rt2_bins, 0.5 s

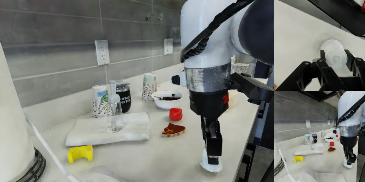R 215 211 48, -11 -9 -99, -58 81 0, 40. Camera 71 535 314, 76 -57 -31, -61 -79 -4

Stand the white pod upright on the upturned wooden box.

0 129 128 137 128 128 128 254
